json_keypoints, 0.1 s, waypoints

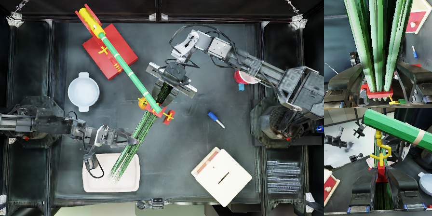R 40 7 301, -83 48 -28, 50 87 1, 12. L -60 68 250, -25 -97 -2, 3 1 -100, 50. Camera -6 4 1005, 6 -2 -100, 0 -100 2
{"right": {"points": [139.6, -50.9, 335.2, 32.3, -6.5, 301.2, 48.1, 20.7, 301.5]}, "left": {"points": [-29.5, 183.8, 252.5, -58.4, 68.1, 214.9, -60.7, 67.1, 284.6]}}

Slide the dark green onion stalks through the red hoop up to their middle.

{"right": {"points": [137.6, -49.9, 335.9, 32.7, -1.6, 301.8, 42.5, 15.8, 302.1]}, "left": {"points": [-2.3, 167.2, 254.1, -31.6, 51.5, 222.4, -33.0, 50.5, 280.5]}}
